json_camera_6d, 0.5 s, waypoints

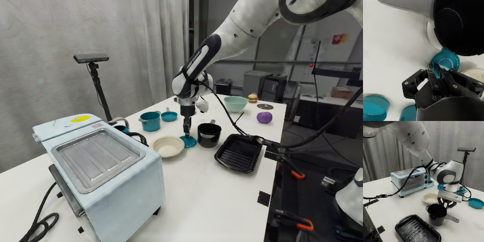R 32 76 790, 1 94 33, -17 33 -93, 20. Camera 443, -3 -89 -45
{"arm": {"position": [0.032, 0.076, 0.790], "rotation": [0.985, 0.044, -0.165, -0.170, 0.328, -0.929], "gripper": 0.020}}

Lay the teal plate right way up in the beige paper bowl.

{"arm": {"position": [0.032, 0.074, 0.787], "rotation": [0.985, 0.046, -0.166, -0.171, 0.327, -0.929], "gripper": 0.000}}
